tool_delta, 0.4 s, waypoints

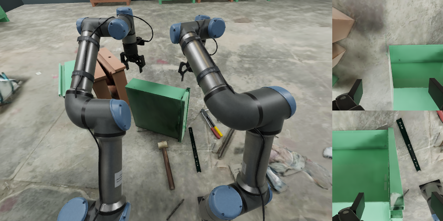R 127 510 678, -14 91 -39, 93 -2 -37, 88. L -201 503 795, -1 100 -7, 93 -2 -37, 88. Camera 912, -1 74 68, 100 1 0

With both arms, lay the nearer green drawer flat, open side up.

R500501499501500500497 L500500500500500500496
